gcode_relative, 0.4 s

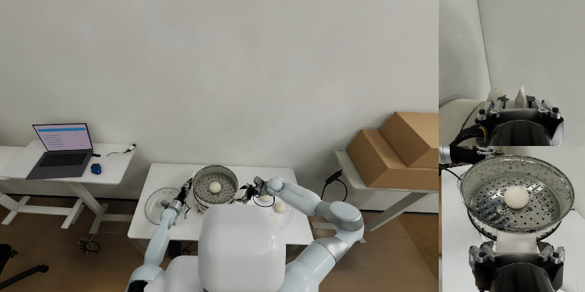R 545 -132 187, 24 61 -76, 93 -37 0, 90. L 637 180 179, 94 -30 -17, 16 -5 99, 42. Camera -79 8 1292, 69 -1 -73, 2 -100 3

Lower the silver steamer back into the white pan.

T1 G91 G1 X-1.9 Y-7.0 Z9.1 A0.0 B0.0 C0.0 S90.6
T2 G91 G1 X-9.4 Y3.6 Z2.5 A0.0 B0.0 C0.0 S41.9
